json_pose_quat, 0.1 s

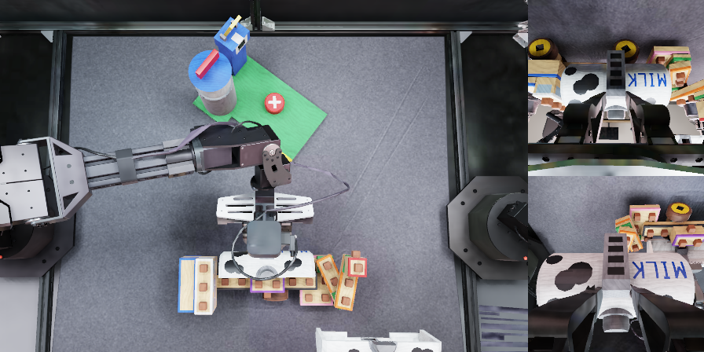R -205 -175 250, 57 0 -82, 1 100 1, 26. L -42 -14 127, -72 0 -70, 1 -100 -1, 26. Camera 2 -9 844, 12 0 -99, 0 -100 0
{"right": {"position": [-0.205, -0.175, 0.250], "rotation": [0.301, 0.007, 0.954, 0.004], "gripper": 0.026}, "left": {"position": [-0.042, -0.014, 0.127], "rotation": [0.004, -0.921, -0.007, 0.389], "gripper": 0.026}}

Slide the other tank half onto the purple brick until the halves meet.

{"right": {"rotation": [0.301, 0.007, 0.954, 0.005], "gripper": 0.000}, "left": {"position": [-0.051, -0.016, 0.149], "rotation": [-0.011, -0.920, 0.011, 0.392], "gripper": 0.000}}
